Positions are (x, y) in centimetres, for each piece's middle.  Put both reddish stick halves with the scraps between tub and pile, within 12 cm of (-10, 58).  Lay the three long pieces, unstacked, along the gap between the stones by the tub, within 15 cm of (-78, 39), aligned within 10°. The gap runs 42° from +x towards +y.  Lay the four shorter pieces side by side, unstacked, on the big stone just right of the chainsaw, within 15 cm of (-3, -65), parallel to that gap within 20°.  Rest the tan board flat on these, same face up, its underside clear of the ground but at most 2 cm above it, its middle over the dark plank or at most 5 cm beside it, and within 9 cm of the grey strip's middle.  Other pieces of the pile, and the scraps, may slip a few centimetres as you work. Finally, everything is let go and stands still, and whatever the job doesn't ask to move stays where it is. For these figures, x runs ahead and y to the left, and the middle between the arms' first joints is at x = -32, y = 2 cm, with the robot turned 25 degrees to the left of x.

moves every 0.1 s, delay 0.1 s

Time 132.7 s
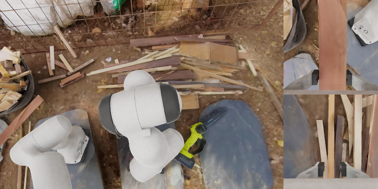C576 R514755312513599511496490599031e500607268 L317715234500600500578500438049e421634181

L496515468503499501490
L495518464503498501490
R499498501 L496515470
R499498501 L496516468502499500490
R499498501 L495517466501498500490
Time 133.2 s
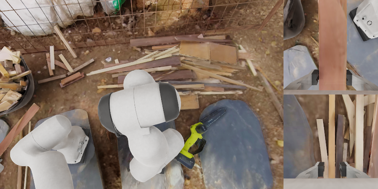C576 R514756312513599511496490599031e499607269 L314721221498600503582503443049e423636180

R499498501 L494520462500496500490
R499498501 L496517469
R499498501 L495519468500497499490
R499498501 L493519468500496499490
R499498501 L491522464500494499490
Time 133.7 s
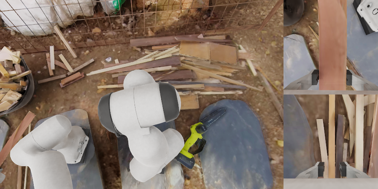C576 R514756312513599511496490599031e499607269 L311727208497600503587504451049e423637179

R499498501 L492518472500495498490
R499498501 L491519471499493498490
L490520471499491498490
L489523468499489499490
L491519474500491499490
